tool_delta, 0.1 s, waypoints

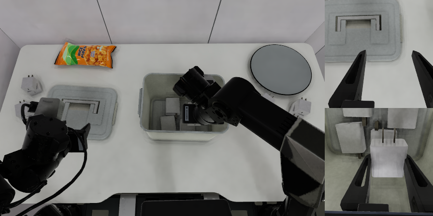R 97 566 206, -11 96 24, 99 11 1, 40. L -221 499 160, 5 71 71, 100 0 -7, 61. Camera 673, 0 92 38, 100 0 0

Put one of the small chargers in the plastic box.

R491491547489494501483 L500500500501500499501
